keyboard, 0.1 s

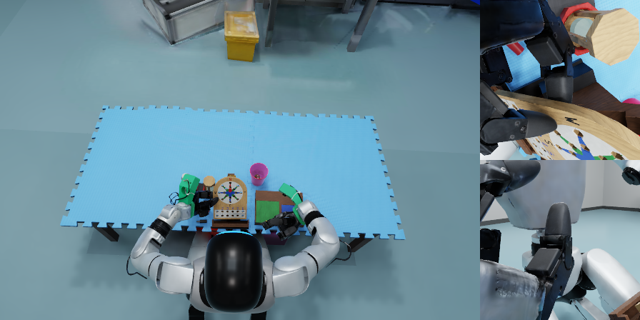R 114 951 334, -69 -56 -45, -65 76 5, 28, tips 6 68 126, 3 105 119, -42 46 51. L -61 997 442, 99 7 11, 13 -60 -79, 8, tips -3 -82 125, -4 -97 120, -46 -48 60. Camera 1105, 2 85 52, 100 -2 0

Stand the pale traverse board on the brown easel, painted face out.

R> z7 L> f1 s1 x8
